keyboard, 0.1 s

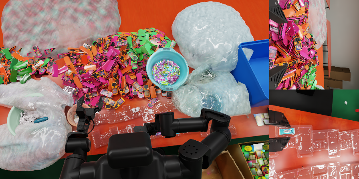R 31 1195 185, -32 95 -8, -18 2 98, 28. L -301 1048 422, 5 26 96, 100 1 -5, 108. Camera 1261, -2 92 40, 100 2 0

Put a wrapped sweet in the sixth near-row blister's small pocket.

R> d5 r3 w14 k1 e6 l1 x1
